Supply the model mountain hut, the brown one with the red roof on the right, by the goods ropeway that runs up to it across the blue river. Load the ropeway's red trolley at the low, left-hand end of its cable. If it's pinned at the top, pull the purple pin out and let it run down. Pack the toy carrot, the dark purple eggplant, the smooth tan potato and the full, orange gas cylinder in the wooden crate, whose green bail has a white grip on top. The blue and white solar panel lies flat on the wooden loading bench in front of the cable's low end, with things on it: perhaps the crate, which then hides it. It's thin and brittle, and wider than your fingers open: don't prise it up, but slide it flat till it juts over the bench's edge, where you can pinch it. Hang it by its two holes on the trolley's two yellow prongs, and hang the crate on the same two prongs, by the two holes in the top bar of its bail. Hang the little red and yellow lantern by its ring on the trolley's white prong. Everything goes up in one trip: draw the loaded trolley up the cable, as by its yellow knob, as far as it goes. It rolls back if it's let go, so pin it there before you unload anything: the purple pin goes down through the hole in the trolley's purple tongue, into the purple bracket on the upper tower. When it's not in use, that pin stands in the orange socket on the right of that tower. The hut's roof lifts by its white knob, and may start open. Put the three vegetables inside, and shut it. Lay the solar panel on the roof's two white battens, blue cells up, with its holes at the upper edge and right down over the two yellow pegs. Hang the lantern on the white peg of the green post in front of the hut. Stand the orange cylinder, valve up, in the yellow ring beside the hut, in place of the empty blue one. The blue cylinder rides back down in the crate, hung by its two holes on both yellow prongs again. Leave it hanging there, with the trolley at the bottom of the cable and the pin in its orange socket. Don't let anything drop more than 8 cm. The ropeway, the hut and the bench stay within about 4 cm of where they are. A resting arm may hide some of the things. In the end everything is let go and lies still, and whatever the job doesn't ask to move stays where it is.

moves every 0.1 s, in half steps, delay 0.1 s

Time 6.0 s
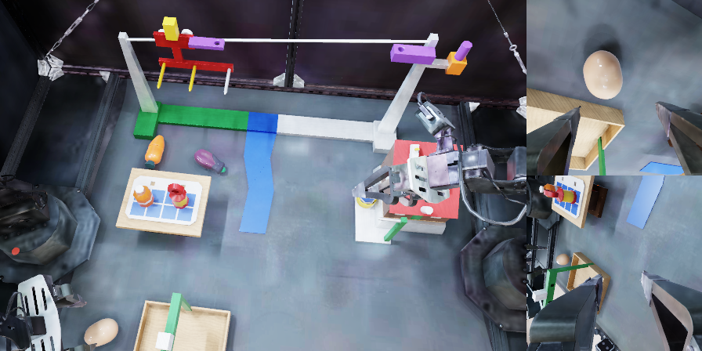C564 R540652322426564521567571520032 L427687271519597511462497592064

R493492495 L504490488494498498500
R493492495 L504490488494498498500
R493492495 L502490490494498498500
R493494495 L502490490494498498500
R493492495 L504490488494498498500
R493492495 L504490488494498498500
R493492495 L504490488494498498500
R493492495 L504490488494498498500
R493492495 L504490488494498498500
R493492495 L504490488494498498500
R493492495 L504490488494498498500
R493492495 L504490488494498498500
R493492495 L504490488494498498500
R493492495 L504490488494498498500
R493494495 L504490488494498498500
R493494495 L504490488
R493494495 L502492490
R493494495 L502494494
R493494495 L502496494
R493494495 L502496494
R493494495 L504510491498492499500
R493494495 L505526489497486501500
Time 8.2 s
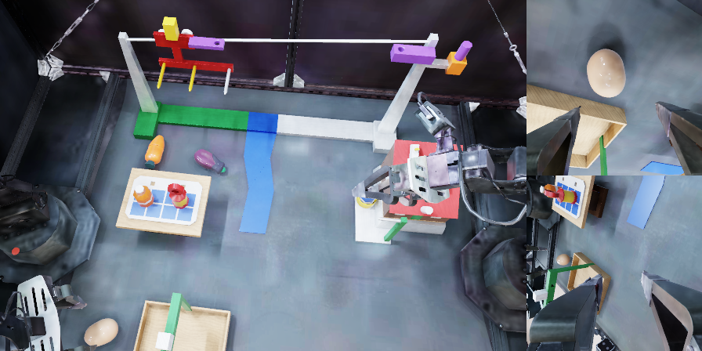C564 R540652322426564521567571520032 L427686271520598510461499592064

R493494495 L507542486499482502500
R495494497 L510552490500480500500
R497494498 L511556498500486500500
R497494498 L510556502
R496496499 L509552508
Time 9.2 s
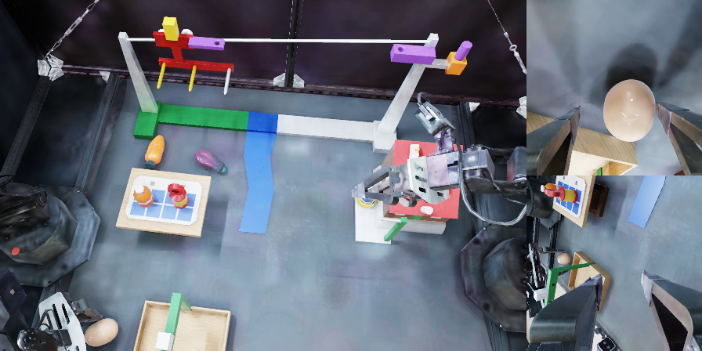C564 R540652322426564521567572520032 L431701268519598510450501587064

R496494499 L499504509
R496494499 L497504508
R496494499 L499504509502500501493
R497494498 L499504509502500501493
R497496498 L497504508502500501486
L497504508503500502486
L497504508502500501486
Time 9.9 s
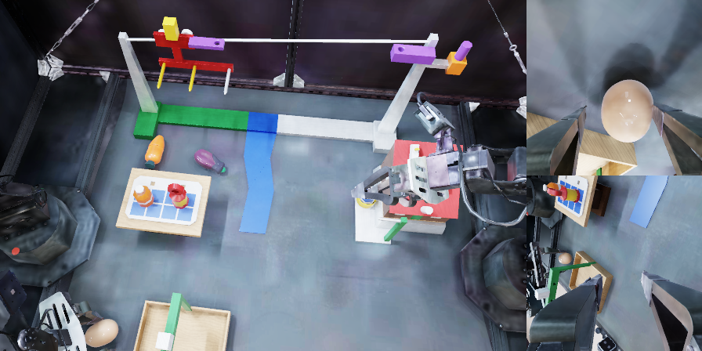C564 R539651322425563521566572520032 L431701268519598510450501587050

L499504509503500499486
L500504507503500499486
L497504508502500501486
L495504507502500501486
L497504508502500501493
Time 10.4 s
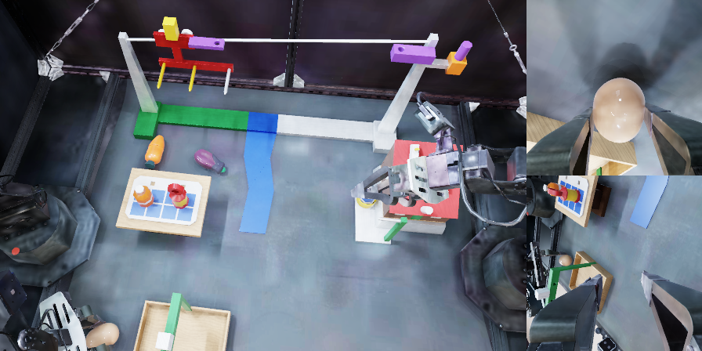C564 R539651322425563521566572521032 L431701268520598510450501587037

L497504508503500502493
L497504508502500501493
L498502506
L498504506
L497504508
L497504508
L497504508
L497504508
L497504508
L497486508
L498466506
L501438503
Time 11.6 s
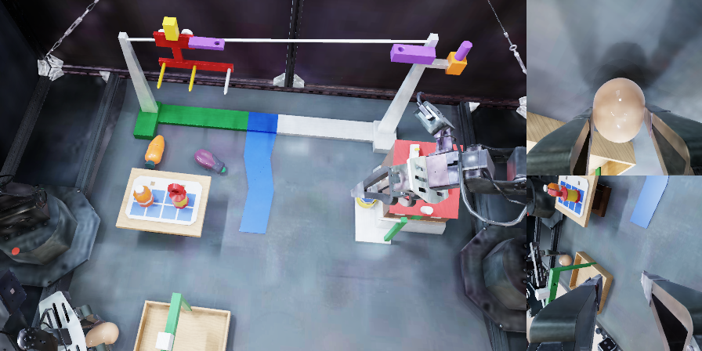C564 R539651322425563521566572521032 L431701269519598511450500587036

L506418495
L531428480496514502490
L553442469495528504490
L575464459495550504490
L584478456497566505490
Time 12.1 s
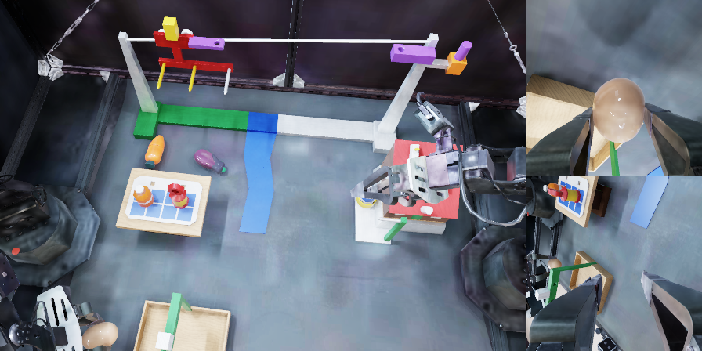C564 R539651322425563521566572521032 L434689267518598509458499591036

L582492455499570504490
L581498456501566503490
L564514464497542501490
L548526473495520497490
L533540481495504497490
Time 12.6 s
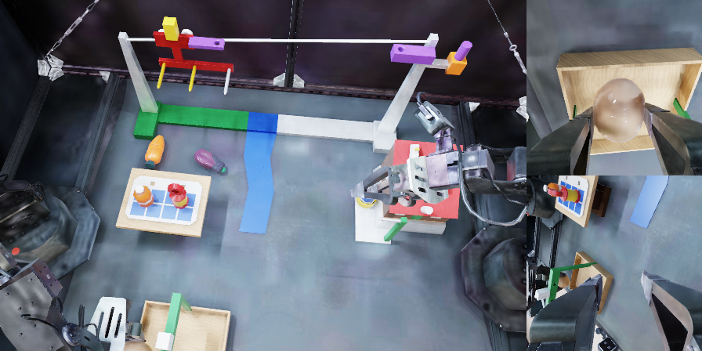C564 R539651322425563521566572521032 L450689260516599500507499600036

L522548486
L515548493
L508546498
L502528504
L501514506
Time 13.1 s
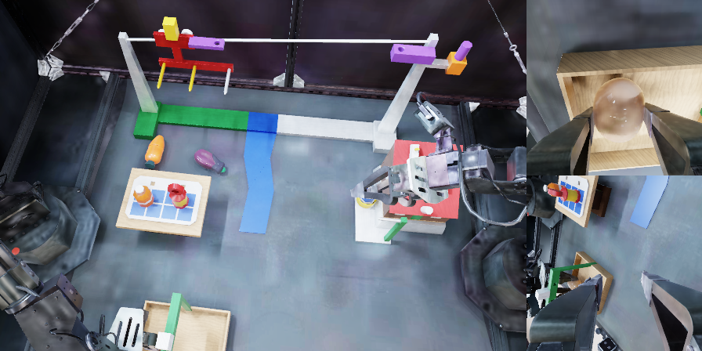C564 R539651322425563521566572521032 L454698257517598497509501600036

L499504504502500501519
L499502504502500501519
L499502504500500500514
L499502504
L499502504
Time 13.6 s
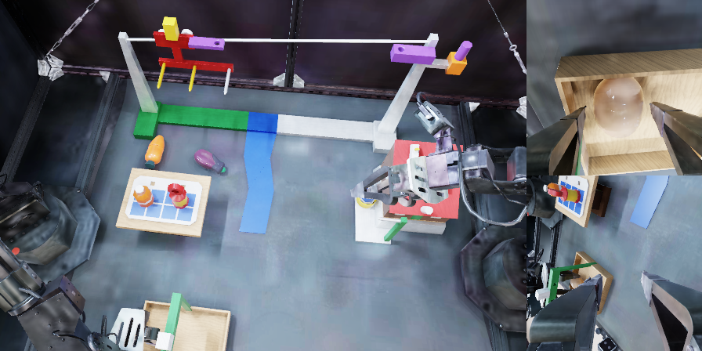C564 R539651322425563521566572521032 L454699257517598497509501600054

L499500504
L501500506
L501500506
L501500506
hold
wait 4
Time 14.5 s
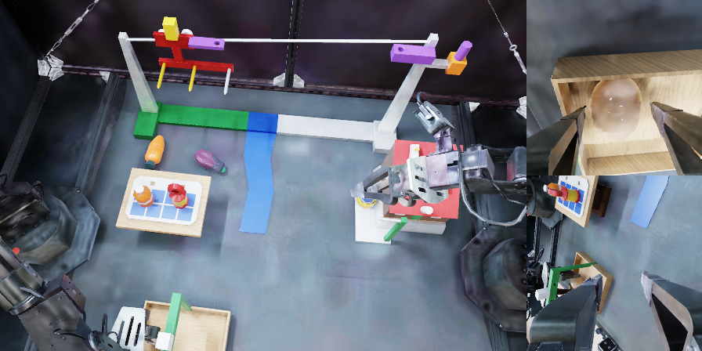C564 R539651322425563521566572521032 L454700257517598498509501600054

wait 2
L497478498
L491460499
L486432500
L485414494
L483404496
L481402499
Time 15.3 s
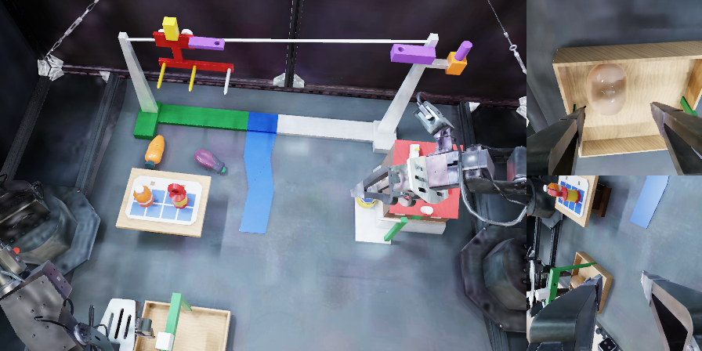C564 R539651322425563521566572521032 L452689260517599499508500600054

L483414532497494498500
L483426563495488497500
L485436606497478498500
L483448637500470500500
L481450650501460503505
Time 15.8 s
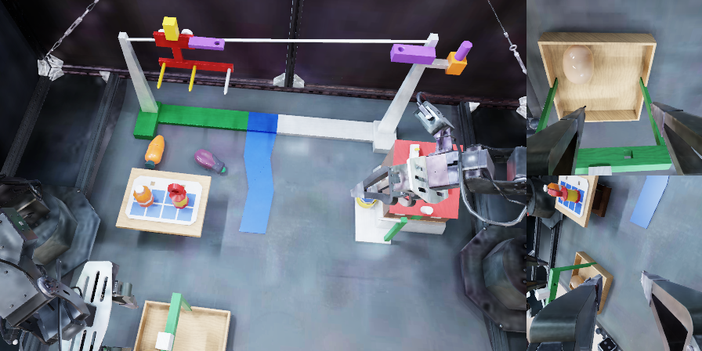C564 R539651322425563521566572521032 L448672273519598498500502600054

L480452652502454504505
L481454647503448507505
L479458643503444507500
L481462633501442506500
L483464622499440504500
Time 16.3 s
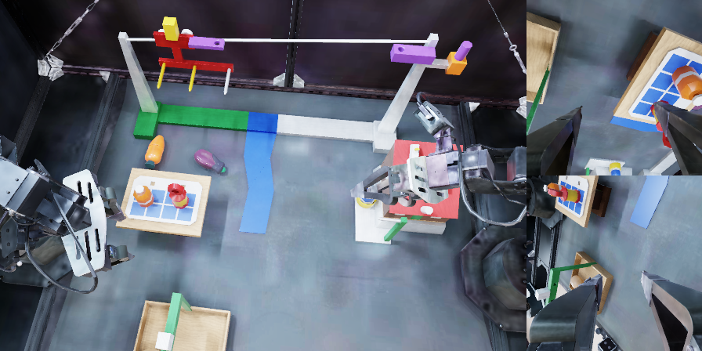C564 R539651322425563521566572521032 L445662302517598505467501595061

L491476594499448502500
L499488572498456499500
L506510543498476499500
L512526525500490500500
L510524510
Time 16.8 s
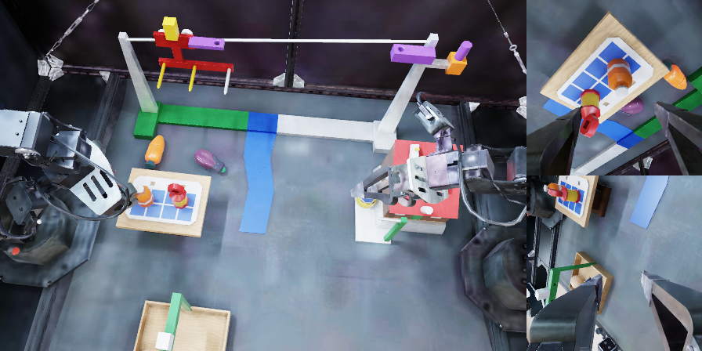C564 R539651322425563521566572521032 L443658323515598510435502576061

L506516502
L503510499
L503508499
L503506499
L503506499
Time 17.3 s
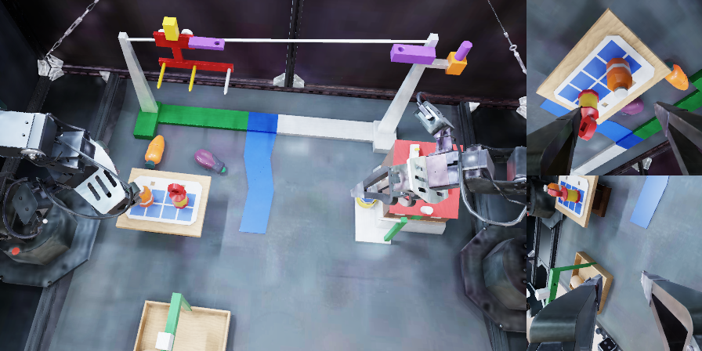C564 R539651322425563521566572521032 L444660324515598510435502576061

L503504499
L503504499
L503504499
hold
hold
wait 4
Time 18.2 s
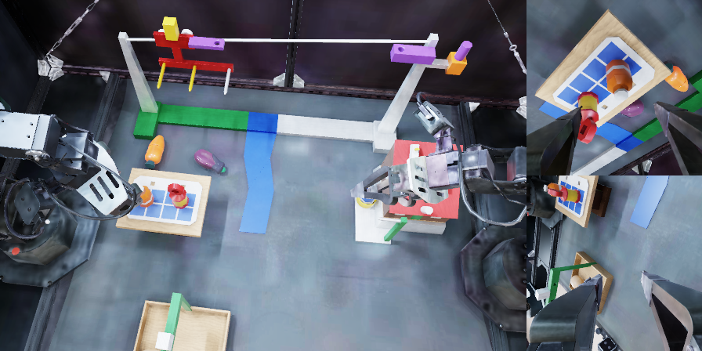C564 R539651322425563521566572521032 L444661324514598511435501576061

hold
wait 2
L504512505500500500496
L509528511
L509546516500500500491
L507558517499498502493
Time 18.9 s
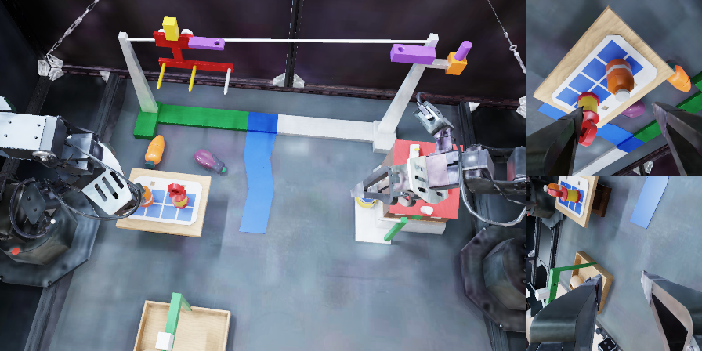C564 R539651322425563521566572521032 L445664325514598511436501576056

L505558513
L505556511
L503550507
L504544505
L501528503
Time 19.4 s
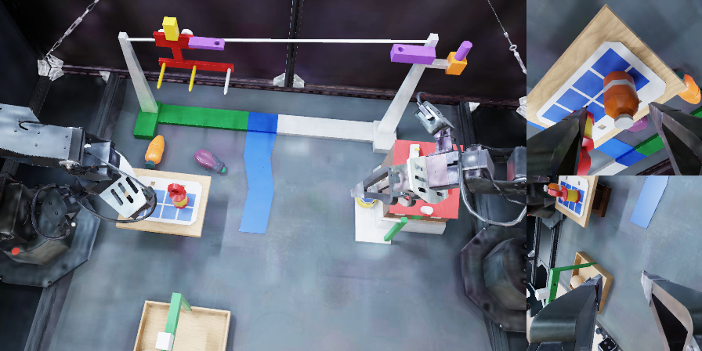C564 R539651322425563521566572521032 L447674328514599510435501576051

L497514501
L496508499
L494506501
L496504499
L496504499
L496504499500500500493
L496504499500500500493
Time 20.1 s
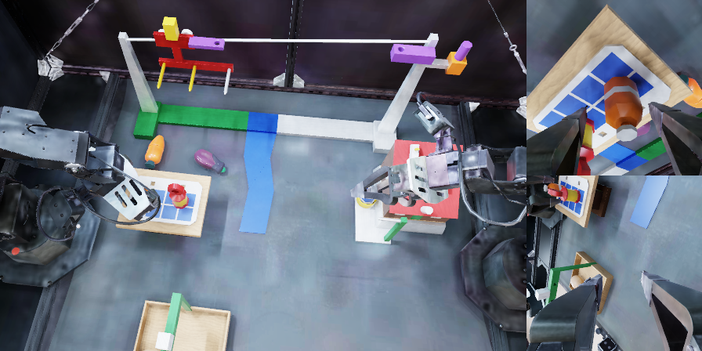C564 R539651322425563521566572521032 L448677328514599510435501576050

L496504499500500500486
L496502499500500500486
L496502499500500500486
L494504501500500500486
L496502499500500500486
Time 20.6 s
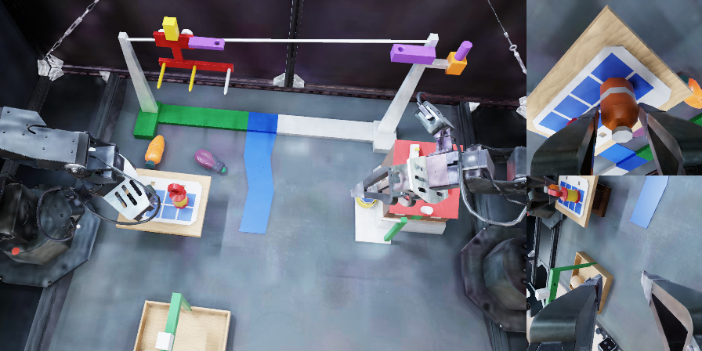C564 R539651322425563521566572521032 L447677328514599510435501576030

L494502501500500500486
L496502499500500500493
L496502499500500500493
L496504499499500502493
L496502499
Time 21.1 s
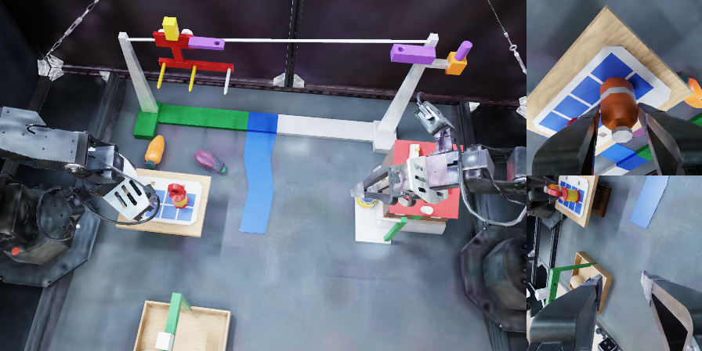C564 R539651322425563521566572521032 L447677328514599510435501576029

L494502501
L496502499
L496502499
L496502499
L496502499
L496502499
L496502499
L496502499
L496502499
L496502499
L496502499
L496502499
L496502499
L496502499
L496502499
L497502501
L496502499
L496502499
L496502499
L496502499
L496502499
L496502499
L498484499
L497466501
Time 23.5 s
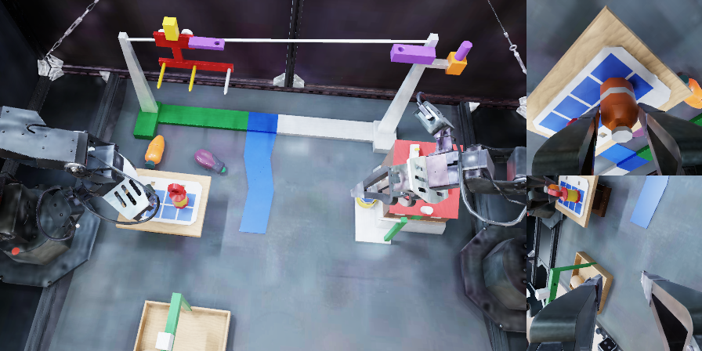C564 R539651322425563521566572521032 L447677328513599510435501576029

L501440498
L508420496
L513436470502514494490
L515462443501526491490
L521498407501544491490
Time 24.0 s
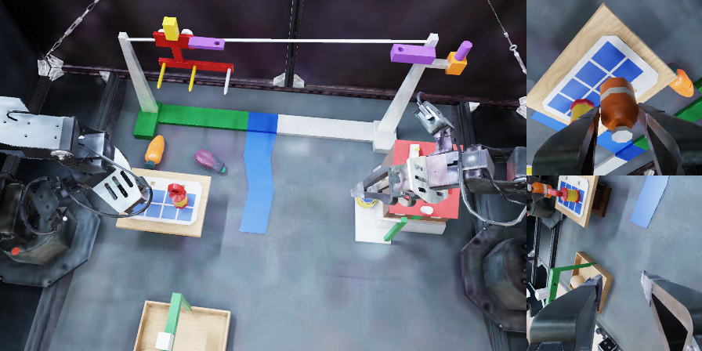C564 R539651322425563521566572521032 L446668327512599510435500576029

L522518391500554493490
L521538376499560494490
L517548370499560497490
L515552362500558500490
L515554359500556500490
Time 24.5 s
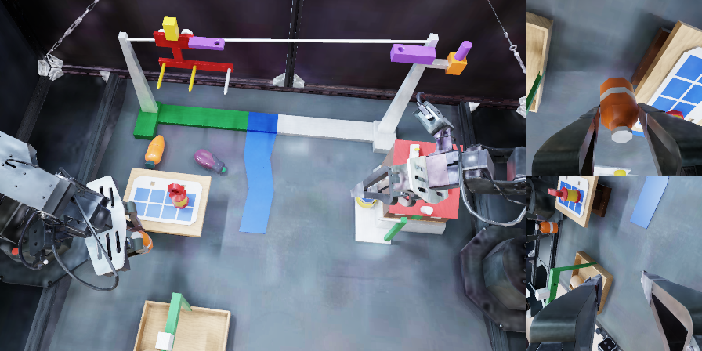C564 R539651322425563521566572521032 L450673301519598502475503597029

L515552367502548501490
L517546373502540501490
L518538403500528500490
L516534428498520499490
L516534455498510499490
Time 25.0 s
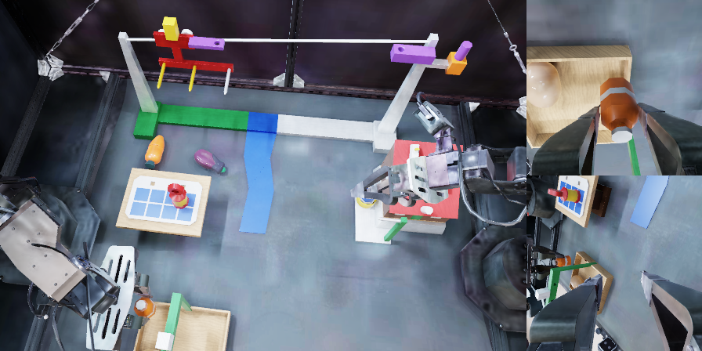C564 R539651322425563521566572521032 L451684278516599499505501600029

L513536467498506496490
L512538479
L509540484
L505540493
L503536495
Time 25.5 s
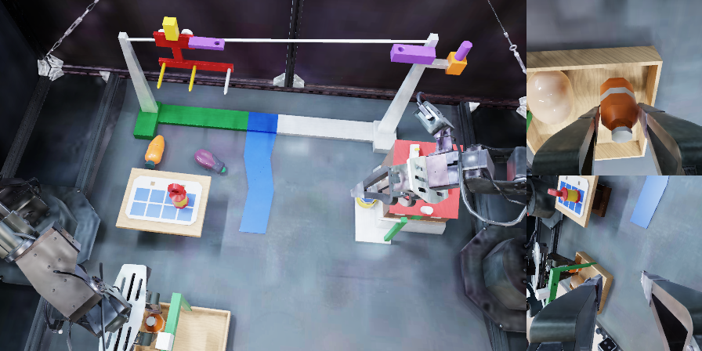C564 R539651322425563521566572521032 L454694273516599498509501600029

L501522496
L498510496
L497502498500500500519
L496500499500500500519
L497498498498500499514
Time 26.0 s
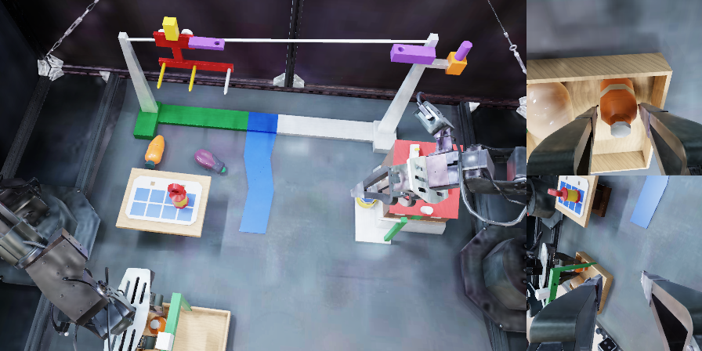C564 R539651322425563521566572521032 L455698273517599497509501600033

hold
L498498496
hold
hold
hold
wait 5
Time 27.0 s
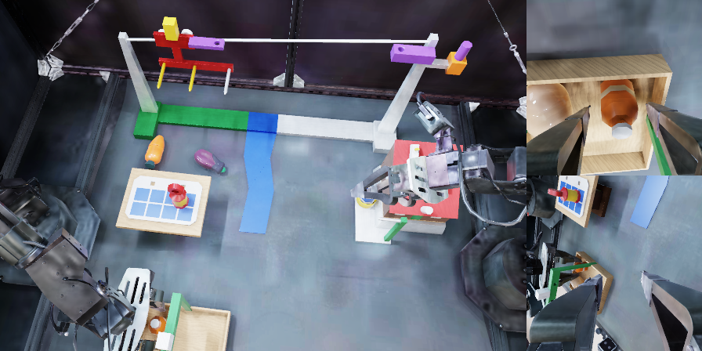C564 R539651322425563521566572521032 L455698273517599497509501600047

hold
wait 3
L496482502
L492464502
L486440503
L487420498
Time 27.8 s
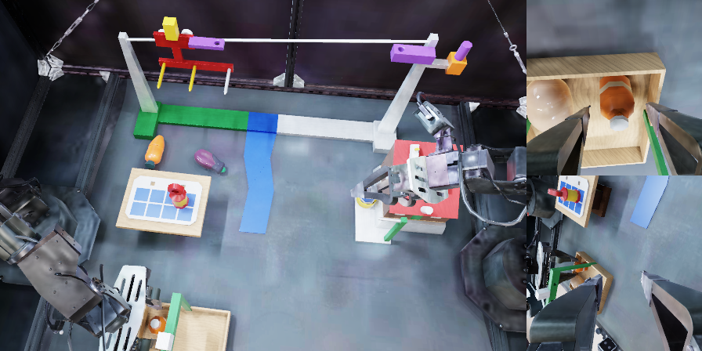C564 R539651322425563521566572521032 L454695273517599497508501600047

L488408496
L488406496
L488412506
L487416518497500498500
L486444559493484495500
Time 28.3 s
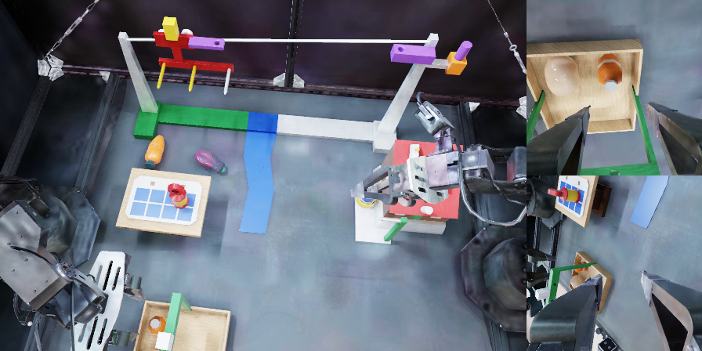C564 R539651322425563521566572521032 L450678274517599498508501600047

L488466599489470495500
L486490629489456495500
L484500640491448496500
L483504630492444497500
L483504620491444499500
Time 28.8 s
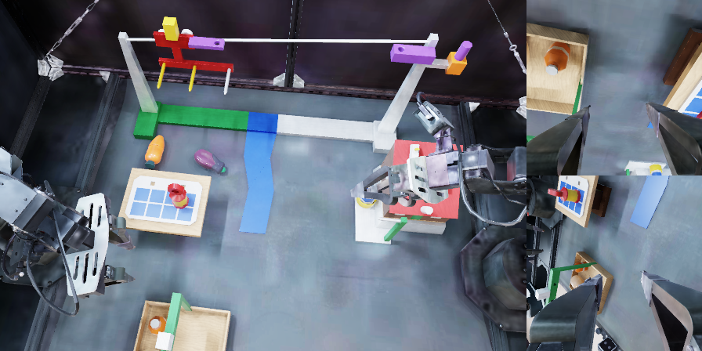C564 R539651322425563521566572521032 L446670294523597494486509599047

L485506609493444500505
L484506603493444500505
L485506599493444503500
L484506596494444505500
L487506596493444507500
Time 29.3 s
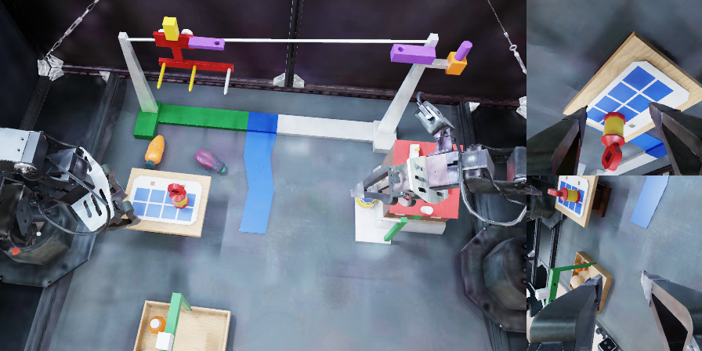C564 R539651322425563521566572521032 L443669320527596500442516580051

L484506596492444509500
L487504600490444508500
L490498605490444508500
L489496614489444509505
L489496621486444510505
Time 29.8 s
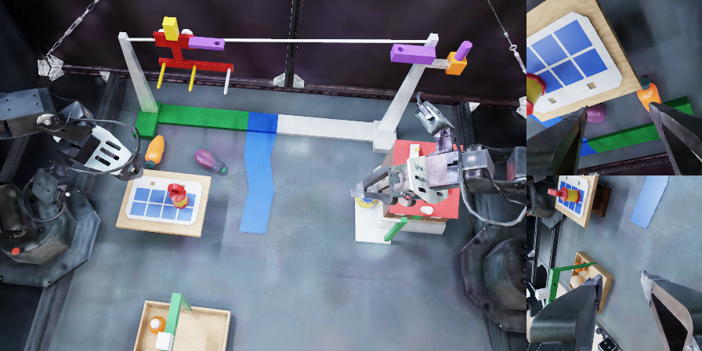C564 R539651322425563521566572521032 L440671339522597504416517551051

L494512610488454506500
L499530597492464504500
L510556563496480502500
L515574537497492501500
L515572517
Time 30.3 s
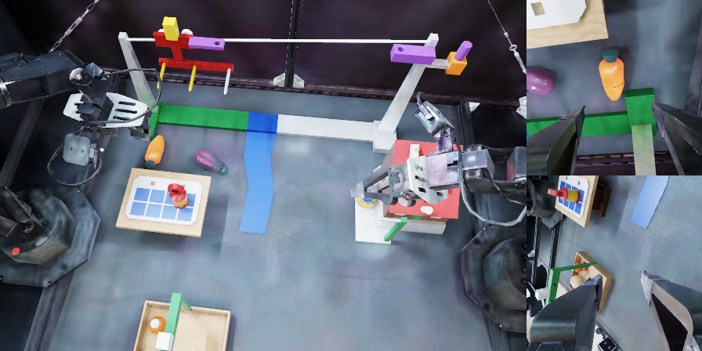C564 R539651322425563521566572521032 L439677360516599504403515520056

L509562508
L502538504
L501518503
L499510502
L497508501
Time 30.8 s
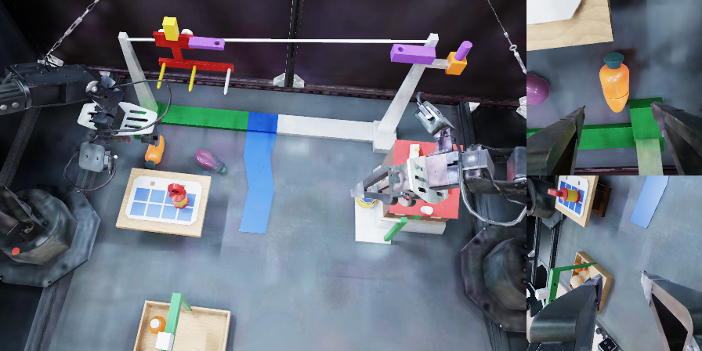C564 R539651322425563521566572521032 L440685362516599504403515519056

L497508501
L498506499
L498506499
L499506502
L499506502
L499506502
L499506502
L499506502
L499506502
L499506502
L499506502
L498506499
L497504501
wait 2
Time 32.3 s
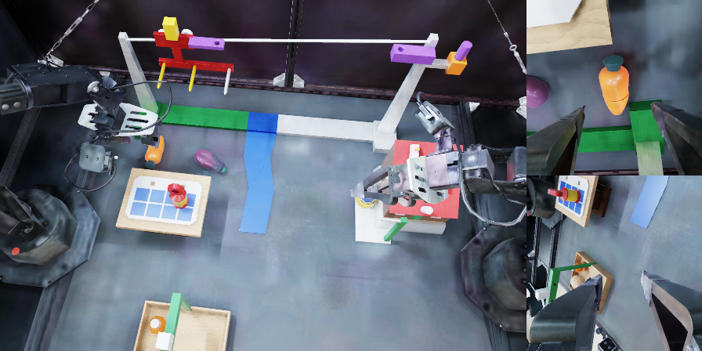C564 R539651322425563521566572521032 L440686362516599503403515519056

hold
hold
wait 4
L507514505501496503500
L510528507501492506500
L515542510503492507495
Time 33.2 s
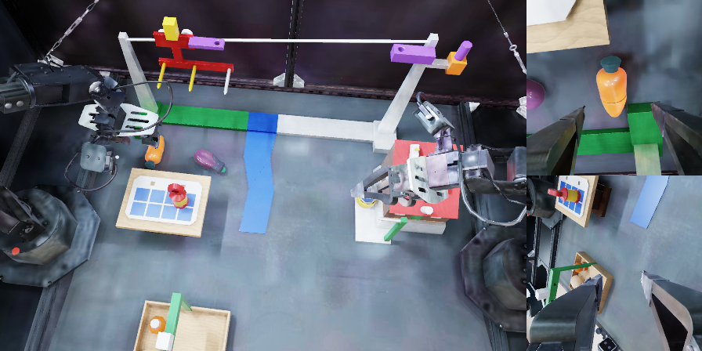C564 R539651322425563521566572521032 L440688363514599503402514517056

L516550509503492507495
L514554507504496505500
L510554502
L507548500
L506542499
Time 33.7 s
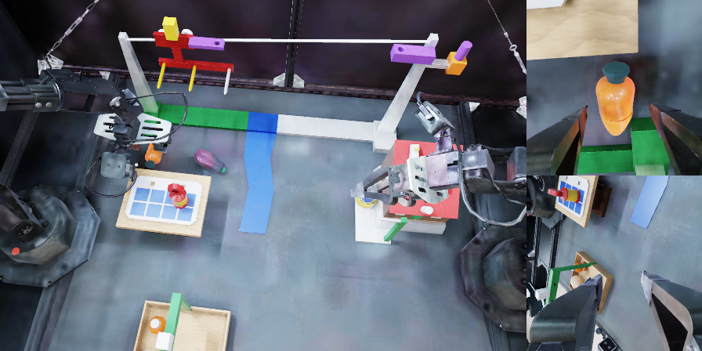C564 R539651322425563521566572521032 L443698365510599505401509513052

L504526498
L502512497
L501504496
L499502494
L500500493
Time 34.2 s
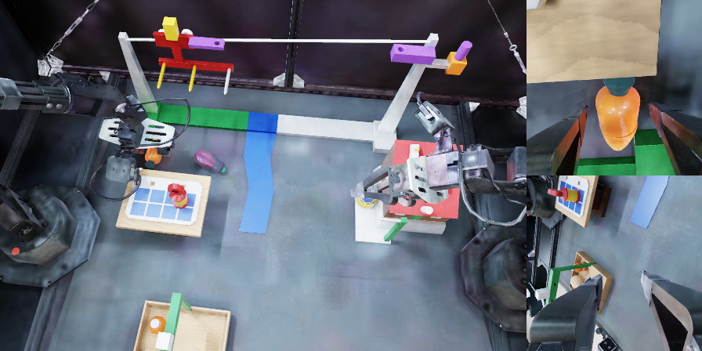C564 R539651322425563521566572521032 L443702366510599506401509513052

L500500493
L501500496500500500493
L501500496500500500493
L502500497500500500486
L501500496500500500486
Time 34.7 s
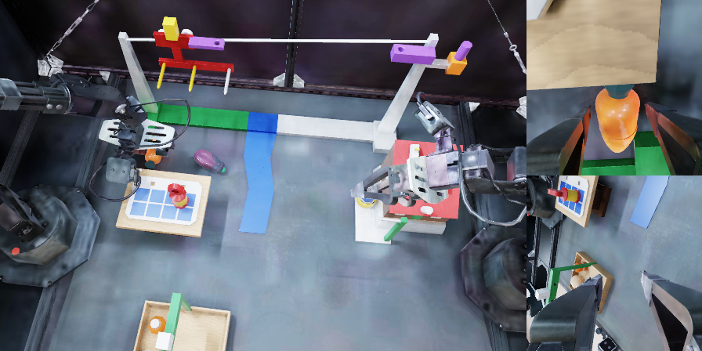C564 R539651322425563521566572521032 L443702365510599505401509513045

L501500496500500500486
L501500496500502500486
L501500496500502500486
L502500497500500500486
L502500497500500500486
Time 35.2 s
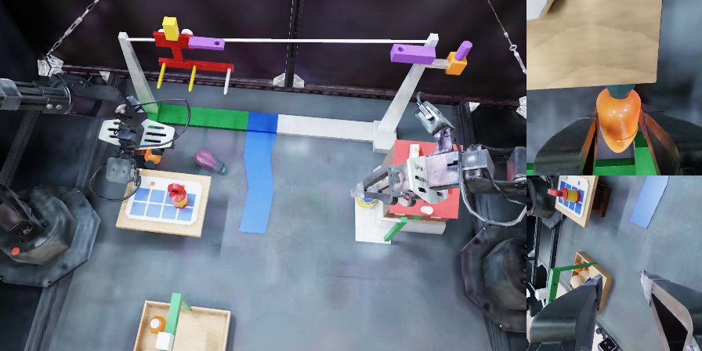C564 R539651322425563521566572521032 L443702365510599505401509513027

L501500496500502500493
L501500496500502500493
L502498497500500500493
hold
hold
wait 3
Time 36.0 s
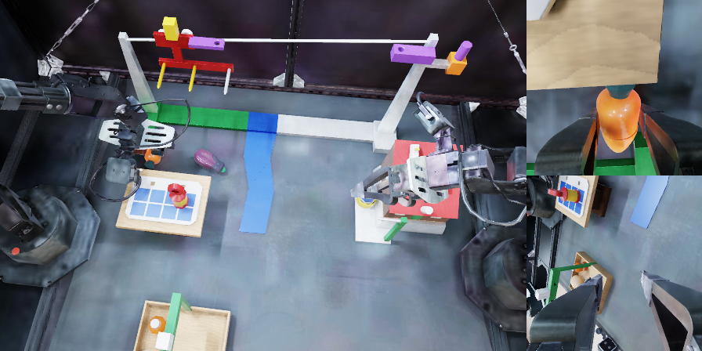C564 R539651322425563521566572521032 L443702365510599505401509513027

hold
hold
hold
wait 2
L497482501
L497464498
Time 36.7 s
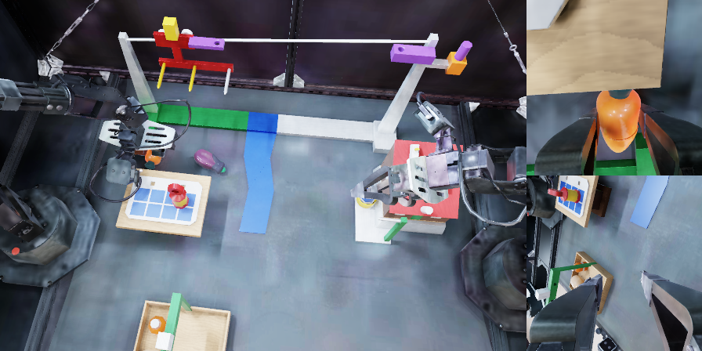C564 R539651322425563521566572521032 L443702365510599505401509513027

L495430497
L494404498
L498384496
L498378492
L511374471502516497490
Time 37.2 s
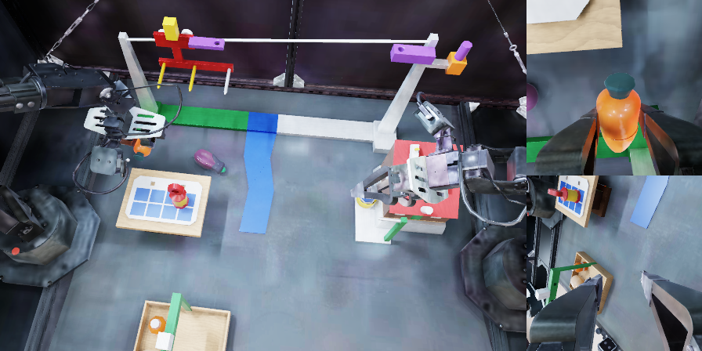C564 R539651322425563521566572521032 L441686362509600504401508513027

L520374453502532497490
L537380429502556497490
L549386412501572498490
L568406401498548496490
L582424396495518494490
